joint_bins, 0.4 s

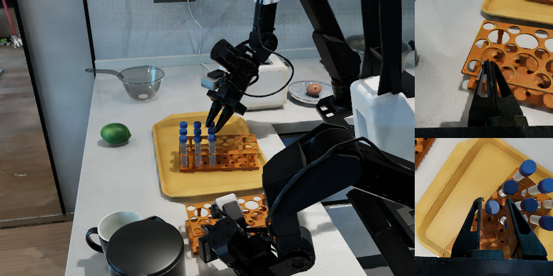R joints 18 106 -40 -33 9 -18, 386 -177 141, 53 39 -75, 60 -80 0, 25. L joints -9 140 -52 -70 -52 34, 430 119 67, 38 -88 -30, -92 -39 -4, 0. Camera 491 745 658, -8 -85 -51, -100 10 0

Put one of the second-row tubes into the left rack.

128 129 128 126 128 128 63 128 128 127 129 126 129 0
